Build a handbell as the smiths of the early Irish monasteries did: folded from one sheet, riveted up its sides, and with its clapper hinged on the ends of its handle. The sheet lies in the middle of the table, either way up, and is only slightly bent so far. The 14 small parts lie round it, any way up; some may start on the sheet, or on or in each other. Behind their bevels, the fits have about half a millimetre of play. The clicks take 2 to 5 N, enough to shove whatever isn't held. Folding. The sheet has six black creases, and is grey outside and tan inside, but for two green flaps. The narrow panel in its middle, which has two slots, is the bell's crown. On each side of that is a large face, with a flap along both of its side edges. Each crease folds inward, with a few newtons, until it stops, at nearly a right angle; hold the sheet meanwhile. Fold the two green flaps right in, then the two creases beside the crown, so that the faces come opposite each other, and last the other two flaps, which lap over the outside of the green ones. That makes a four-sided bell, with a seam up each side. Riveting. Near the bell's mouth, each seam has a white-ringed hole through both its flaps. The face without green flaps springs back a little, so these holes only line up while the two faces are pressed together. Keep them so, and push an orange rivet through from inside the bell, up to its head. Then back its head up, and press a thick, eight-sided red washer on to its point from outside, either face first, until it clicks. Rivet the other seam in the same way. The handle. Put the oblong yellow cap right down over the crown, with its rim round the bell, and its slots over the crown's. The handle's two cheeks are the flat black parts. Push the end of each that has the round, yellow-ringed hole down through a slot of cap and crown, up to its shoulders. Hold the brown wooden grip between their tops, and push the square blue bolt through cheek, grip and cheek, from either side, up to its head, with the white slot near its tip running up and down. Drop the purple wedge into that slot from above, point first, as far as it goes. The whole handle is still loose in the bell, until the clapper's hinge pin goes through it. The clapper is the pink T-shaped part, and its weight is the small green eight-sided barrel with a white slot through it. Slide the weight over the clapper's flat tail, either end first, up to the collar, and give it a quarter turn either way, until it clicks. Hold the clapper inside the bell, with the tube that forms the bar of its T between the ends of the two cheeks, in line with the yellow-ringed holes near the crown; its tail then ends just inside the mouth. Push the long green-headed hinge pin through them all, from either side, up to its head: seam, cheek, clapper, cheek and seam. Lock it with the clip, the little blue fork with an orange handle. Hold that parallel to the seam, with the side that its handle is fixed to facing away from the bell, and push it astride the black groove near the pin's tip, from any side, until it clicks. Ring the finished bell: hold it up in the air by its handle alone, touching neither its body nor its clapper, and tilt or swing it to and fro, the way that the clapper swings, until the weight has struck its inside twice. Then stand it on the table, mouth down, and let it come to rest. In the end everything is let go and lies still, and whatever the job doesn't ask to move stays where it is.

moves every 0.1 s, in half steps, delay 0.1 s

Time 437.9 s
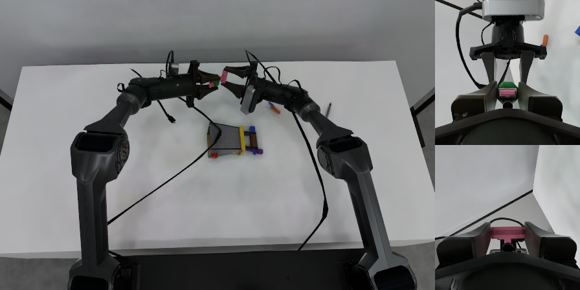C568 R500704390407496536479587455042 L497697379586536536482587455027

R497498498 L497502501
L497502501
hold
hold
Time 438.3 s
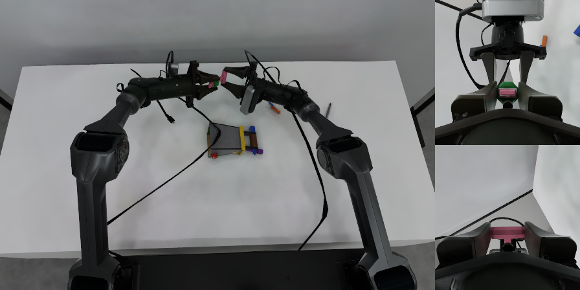C568 R500704389407496536479587455042 L497697379586536535482587455027

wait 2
L499502502505502508490
L499502502512508515490
L499502502516512522490
L500500500522516526490
L502502501524516530490
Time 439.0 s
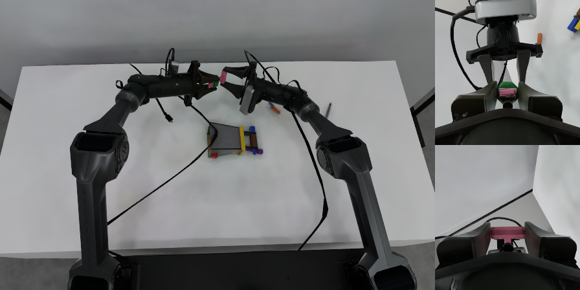C568 R499704389407496536479587455042 L497698379585540533473588461027

L502502501524516530490
L502502501525516531490
L502500501525516531490
L502500504527516532490
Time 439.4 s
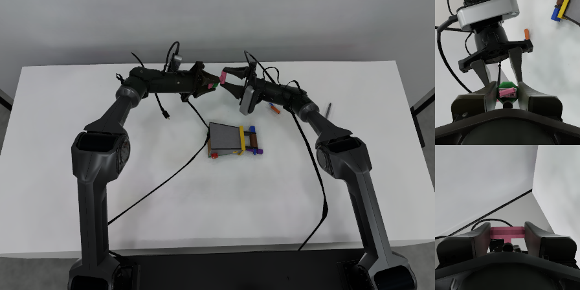C568 R499704389407496536479587455042 L497699378582549530457587475027

R503496499 L502500504527516532490
R503496499 L502500504527516532490
R503498499 L502500504527516532490
L502498504527516532490
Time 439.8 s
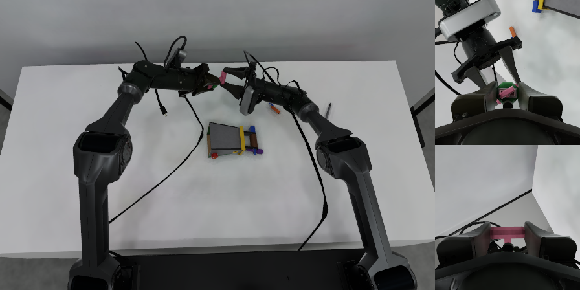C568 R499704389407496536479587455042 L496699378577558528442581492027

R502496501 L502496504527516532490
R502496501 L504496505527516532490
R502496501 L503496507527516532490
R502496501 L503496507527516532490
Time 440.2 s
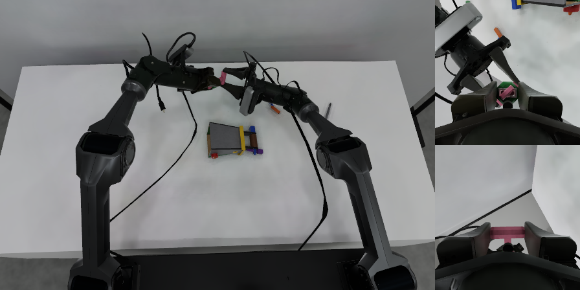C568 R499705389407496535479587455042 L496700378568567528428569510027

R502496501 L503496507528516530490
R502496501 L503496507528516530490
R502496501 L503496507528516530490
L503496507528518530490
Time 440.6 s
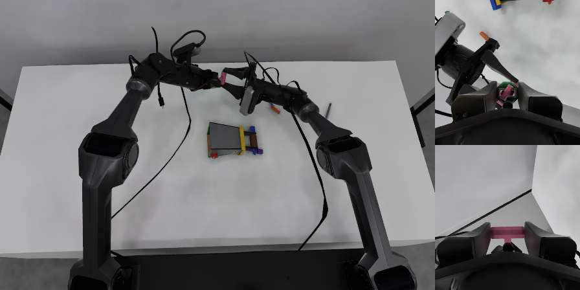C568 R499705389407496535479587455042 L495701378561573531421556524027

L503496507528518530490
L503496507528518530490
L501496506528516530490
L501498506528516530490
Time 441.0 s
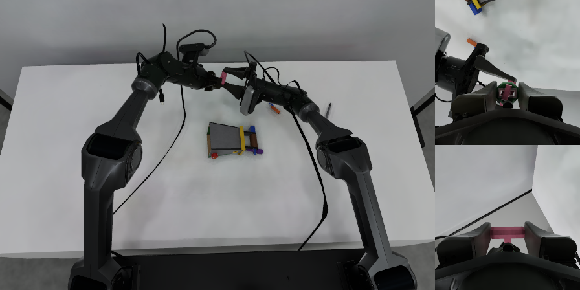C568 R499704389407496536479587455042 L495701378553578534417539540027

L501500506528516530490
L501500506525516528490
L501500506523514524490
L501500503516508515490
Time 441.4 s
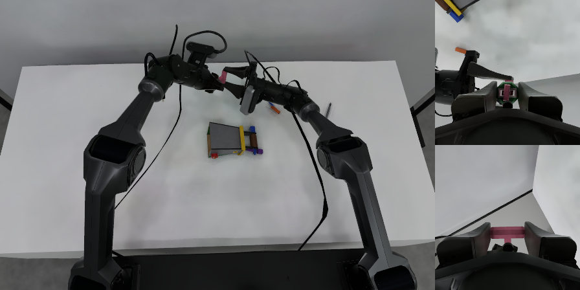C568 R499704389407496536479587456042 L495700379544581540417520552027

L501500503509504508490
L501500503505500503490
hold
hold
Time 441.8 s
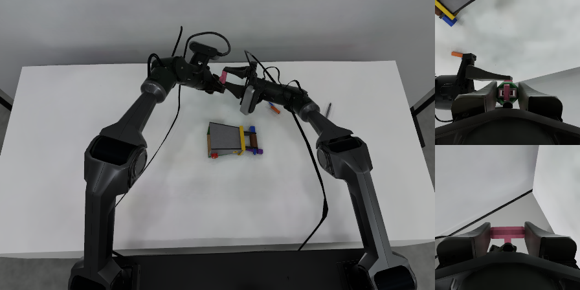C568 R499704389407496536479587456042 L495701379542581541418514555027

hold
hold
hold
hold
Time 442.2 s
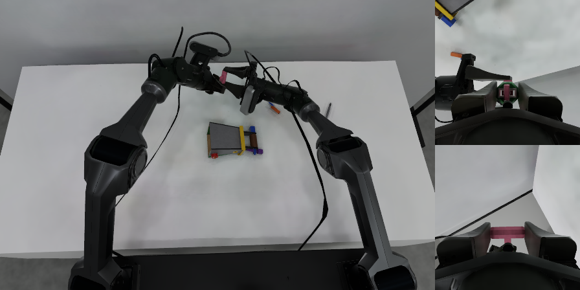C568 R499704389407496536479587456042 L495701379541581542418513555027

hold
hold
L501500503501500498514
L501500503501500498510
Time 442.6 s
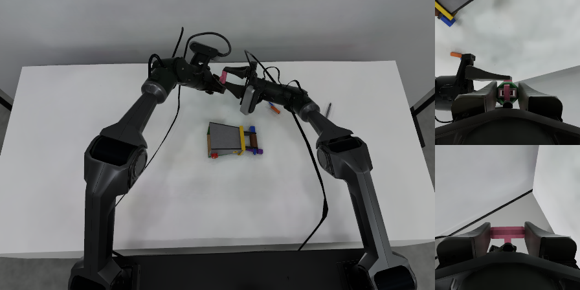C568 R499704389407496536479587456042 L495701379541581542418513555028

L501500503501500498507
R519516522499510494490 L500500493
R537528538495518492490 L500500488
R541528540495518492490 L499500490
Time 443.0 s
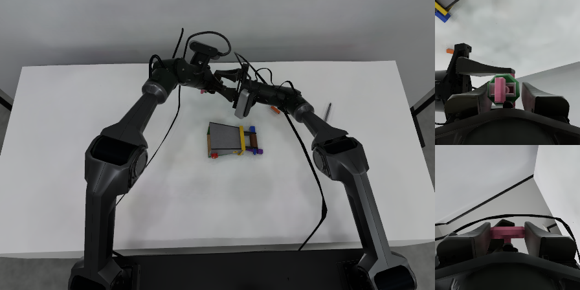C568 R493700383404492528480587456042 L495701381541579545417512555037

R534524532497514493490 L498500492
R520520517498508496490 L499498494
R504514505 L488484490
R495512497 L478472483
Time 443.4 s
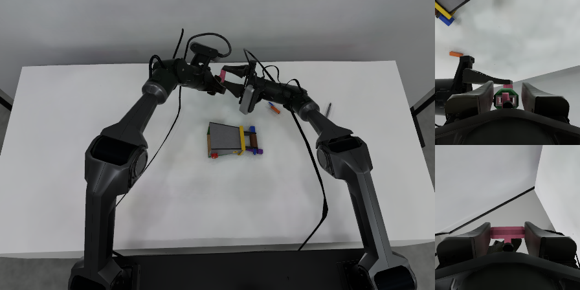C568 R499702389406494535479588457042 L495701379541580543418513555037

R493508496 L472462477
R496504495 L470458476
R498502496 L468454487496492495500
L466452497493484488500
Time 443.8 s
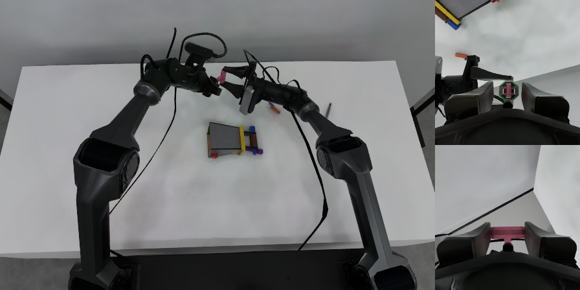C568 R499703389407495535479587456042 L491696375542580542418513556037

L461450506486476481495
R497498498 L456446512483470475495
L453444517481468471500
L453440517482468469500
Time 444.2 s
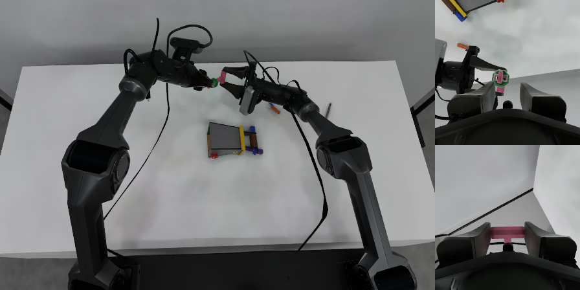C568 R499703389407495535479587456042 L486690375544580540414525544032

R497470501503504509490 L453444515481470466500
R498442503507510519490 L451448514481470466500
R503416509510518525490 L452460512483472468500
R510396511515522529490 L454468509484474469500
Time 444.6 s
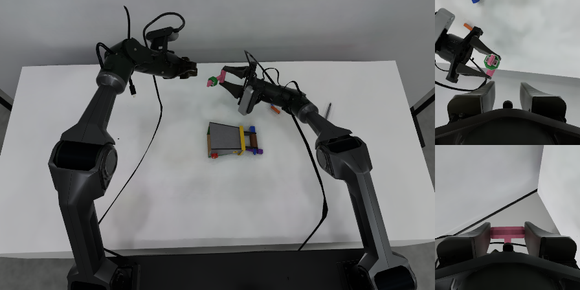C568 R499701389408491539473586457042 L478683377551577540414545524032

R511408509514518526490 L464476508489480476500
R519410512514522526490 L461484506488480474500
R525408513514528526490 L455492504485478471500
R520430510511522519490 L465496503488482478500
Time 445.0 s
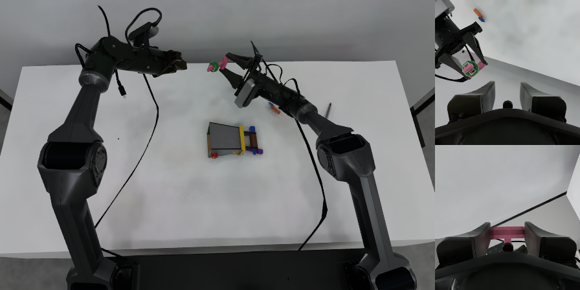C568 R501686392418475552454583469042 L471679378558571541420560508032

R520430510511526519490 L458500506489480476500
R523430512513532520490 L451504509487476472500
R519438515513540520490 L470514517488478474500
R514442516510542521490 L488522526491482477500
